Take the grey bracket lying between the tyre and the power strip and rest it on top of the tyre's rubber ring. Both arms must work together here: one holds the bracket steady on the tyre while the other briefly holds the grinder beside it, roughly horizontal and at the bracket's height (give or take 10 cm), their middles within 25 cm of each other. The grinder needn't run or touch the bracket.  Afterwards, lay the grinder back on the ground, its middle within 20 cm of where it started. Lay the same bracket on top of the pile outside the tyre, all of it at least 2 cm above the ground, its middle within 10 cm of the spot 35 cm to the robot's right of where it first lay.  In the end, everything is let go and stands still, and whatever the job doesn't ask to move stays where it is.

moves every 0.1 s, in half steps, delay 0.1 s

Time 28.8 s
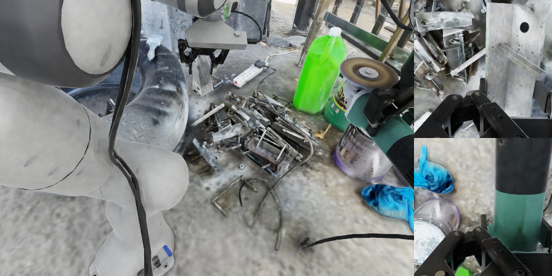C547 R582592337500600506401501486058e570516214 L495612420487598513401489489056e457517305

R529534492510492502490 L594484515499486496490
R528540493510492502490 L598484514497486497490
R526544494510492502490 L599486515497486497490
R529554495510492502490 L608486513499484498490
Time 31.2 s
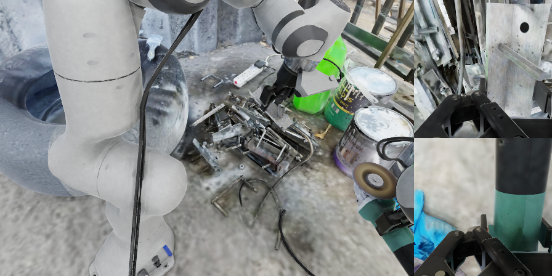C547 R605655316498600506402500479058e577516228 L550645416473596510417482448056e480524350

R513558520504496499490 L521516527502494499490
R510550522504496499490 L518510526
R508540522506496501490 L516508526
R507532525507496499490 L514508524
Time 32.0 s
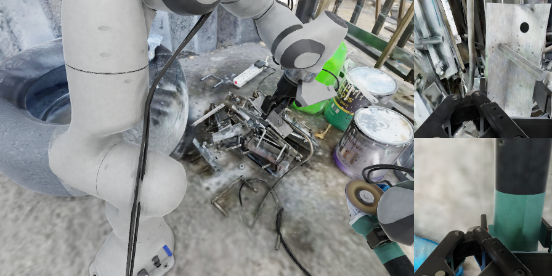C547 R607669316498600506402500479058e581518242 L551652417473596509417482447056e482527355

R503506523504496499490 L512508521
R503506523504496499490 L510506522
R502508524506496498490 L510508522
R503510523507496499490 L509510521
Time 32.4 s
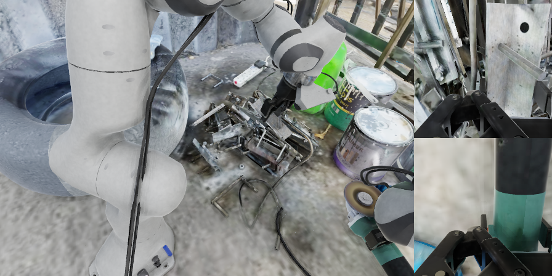C547 R607671316498600506402499479058e582518245 L551655417473596509417482447056e483528357

R503506523506496501490 L511504520
R502502522 L511500520
R502498522 L511494520
R502496522506498498490 L509492521
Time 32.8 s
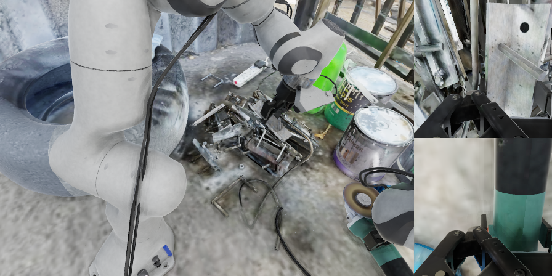C547 R607673316498600506402499479058e582519247 L551657417473596509417482447056e483528358

R502494522506498498490 L509490521
R501494520506498498490 L509490521
R499494518 L509490521
R499494518 L509490521
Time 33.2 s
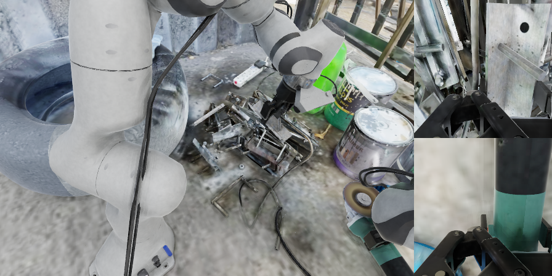C547 R607673316498600507402500478058e582519247 L551657417473596509417482447056e484528358

R499494518 L508490519
R501494517 L508494514
R501494517 L505498506
R500496516
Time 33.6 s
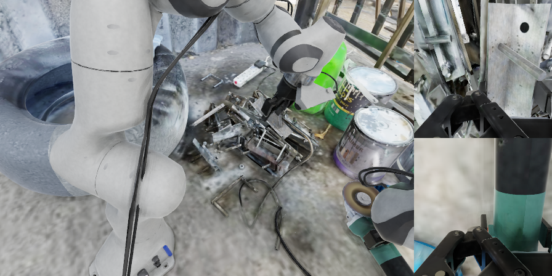C547 R607673317498600507402500478058e582519247 L552656419474596510418484446056e484529358

R500496513
R500496513
R500496513
R500496513
R500496513
R502496512
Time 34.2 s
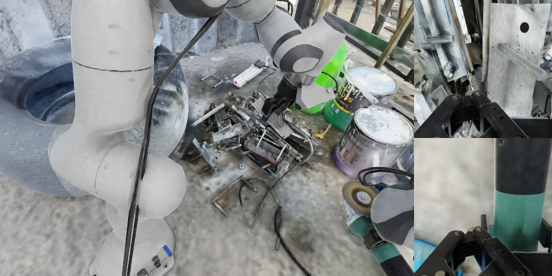C547 R607673318499600508402500478058e582519247 L553656420474596510418484446056e484529358

R502498509
R501500504 L496498498
L496498498
L496498498
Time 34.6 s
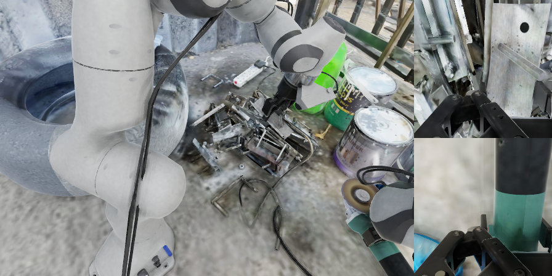C547 R607672319499600509403501477058e582519247 L553656420474596510418484446056e484529359

L496498498
R503508500 L496506498
R503514500 L497518497
R503520500 L499526498
R503524500 L500532500
R503524500 L501530502
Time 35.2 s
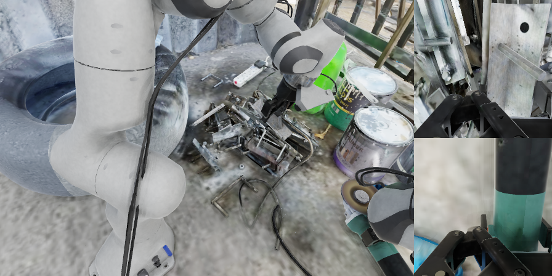C547 R606674319499600509402501478058e583520249 L552658419473596509418482446056e485530359

R504522499 L504528505
R504514499 L507520505
R504508499 L504516505
R504508499498498501530 L504514505
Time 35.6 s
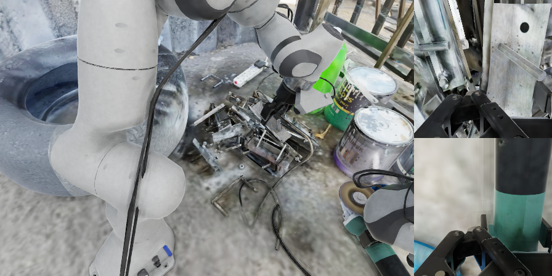C547 R606676319499600509402501478058e583520251 L552660419472596509418481445056e486531360

R504508499498498501530 L504514505
R504508499498498501530 L504514505
R502514486497498503522 L504514505
R496526470493498503513 L504514505
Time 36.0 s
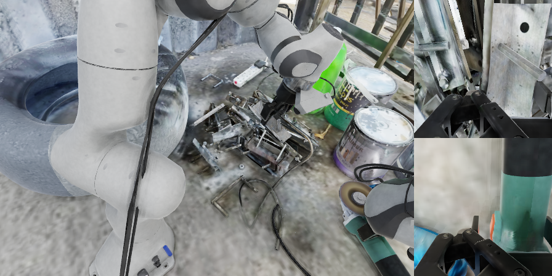C547 R607673323500599512402502479079e583520251 L552660419472596509418481445056e486531360

R494530464491498502505 L504514505
R492530465491498502500 L504514505
R492530465491498502500 L504514505
R492530465491498502500 L504514505
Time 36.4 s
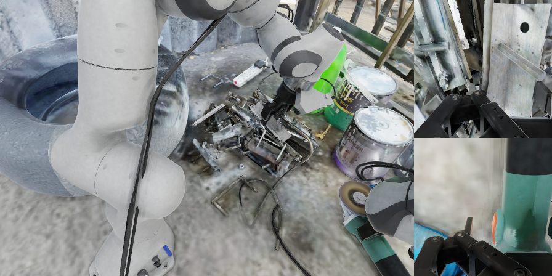C547 R608673323500599513402502479088e583520251 L552660419472596509418481446056e486531360

R492530465491498502500 L504514505
R492530465491498502500 L505514503
R492530465491498502500 L504514502
R493528469491498502500 L504514502
R497494477494498502500 L504514502500500497517
R502458486 L504514502500500497517
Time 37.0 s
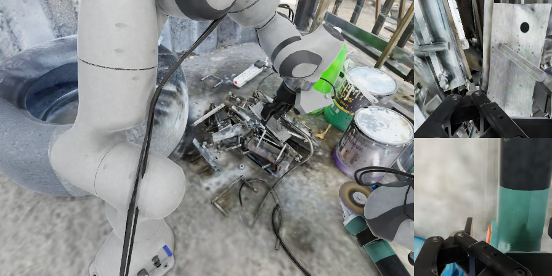C547 R607676320499600510402501478088e583520251 L552660419472595509418481446056e486531360

R503424488 L504514502500500497517
R504398486 L502512499499498498512
R503384485 L499504496
R502380480 L499498496
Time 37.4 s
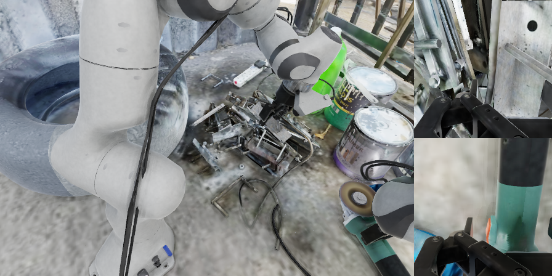C547 R607667320498600509403500476088e581518242 L552663420473596510418483446074e486532361

R500382477 L499494496
R500386474 L499494496
R500376472 L507468492
R502364473 L512444490
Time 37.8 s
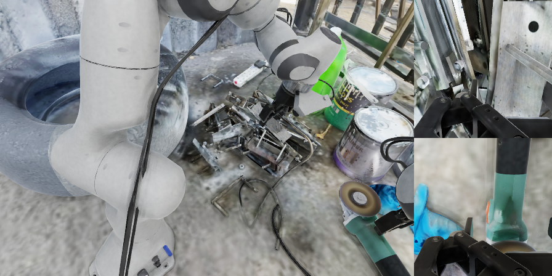C547 R607653319497600509403500476088e576516227 L552663420473596510418483445074e486532361

R504370476 L523406484
R505380481 L531372481
R505420483 L530362476
R504454486497504497500 L520374474
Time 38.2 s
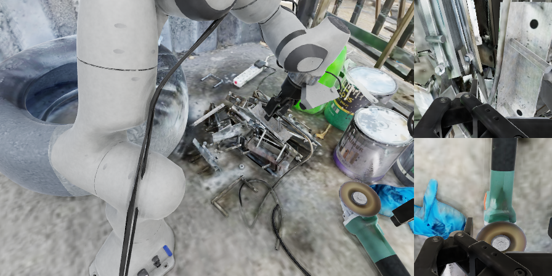C547 R607634316497599510403500475088e571517212 L558651421475596511419485444074e486529358

R505480491496504498500 L509400472494504502500
R505494493496506498500 L499426473493504503500
R505496493496506498500 L494446477491504505500
R506496495496506498500 L492456478491504505500
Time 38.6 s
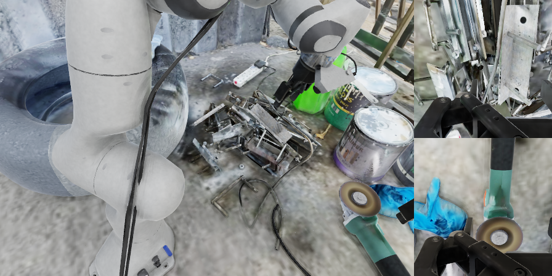C547 R607632316497599511403500475088e569517208 L561640420475596513419487443074e485527353

R506496495496504498500 L494462477491504505500
R506496495496504498500 L494464477490504503500
R506496495496504498500 L494464477491506505500
R506496495496504498500 L493462475491506505500
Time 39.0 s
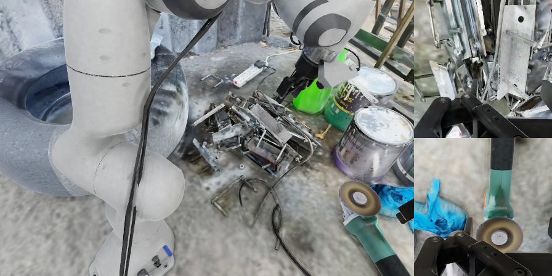C547 R607632316497599511403500475088e569517208 L562636420475596513419486443074e484526352

R506496495496504498500 L493462475491504505500
R505496496496504498500 L493464475491504505500
R503494497 L491470476491504505500
R503494500 L490476478490504503500
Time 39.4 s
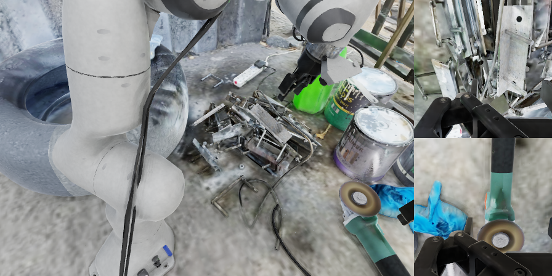C547 R608632315499600509403501477088e569517208 L562633419475596513419486443074e484526352

R501494502 L487482477490504503500
R501496502 L487484477490504503500
R501496502 L485484478491504505500
R501496502 L485484478493504503500
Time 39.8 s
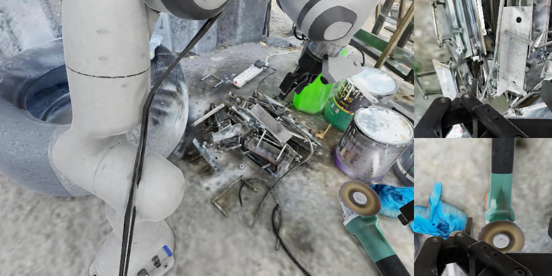C547 R608632315499600509403501477088e569517208 L563633419475596512419486443074e484526352

R501496502 L487484480493506503500
R501496502 L487484480493506503500
R500496503 L487484480493504503500
R500496503 L487484480493504503500
L487484480493504503500
L487484480493504503500
L487484480493504503500
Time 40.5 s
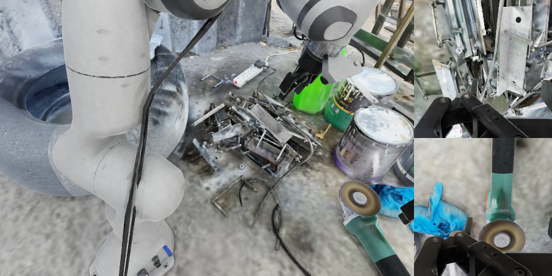C547 R608632315499600509403501477088e569517208 L563633419475596512419486443074e484526352

L487484480493504503500
L488484482493504503500
L492486486494504502500
L494492492
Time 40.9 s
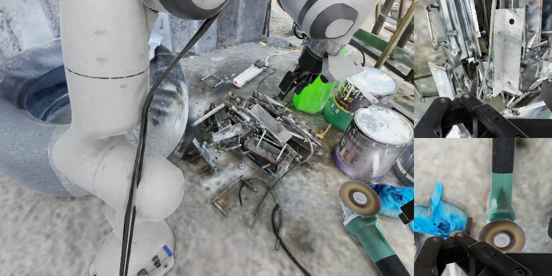C547 R608632315499600509403501477088e569517208 L562631417474596510418483445074e484525351

L495498497
L496502498
L496504498
L496504498
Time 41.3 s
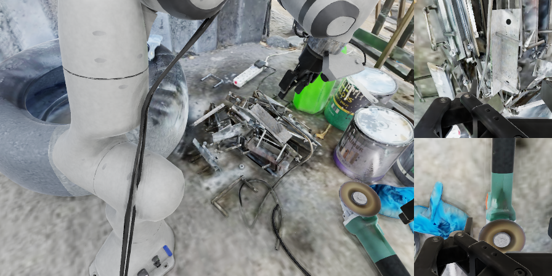C547 R608632315499600509403501477088e569517208 L561630417473596510418483446074e484525350

L496504498
L496504498
L496504498
L497504500
L497502500
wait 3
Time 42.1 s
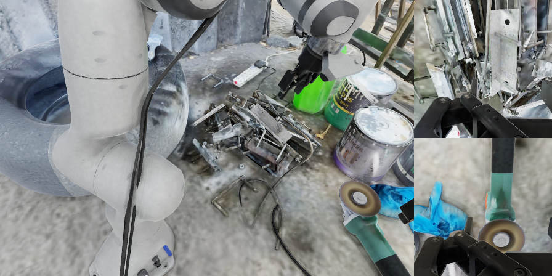C547 R608632315499600509403501477088e570517208 L561631417473596509418482446074e483525350

hold
hold
hold
hold
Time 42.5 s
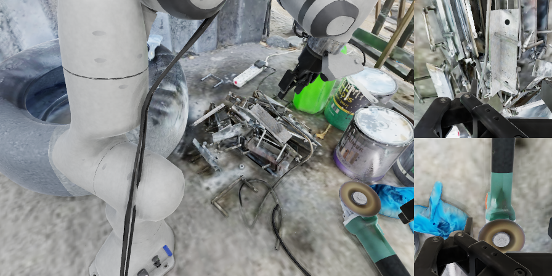C547 R608632315499600509403501477088e570517208 L561631417473596509418482446074e483525350

done
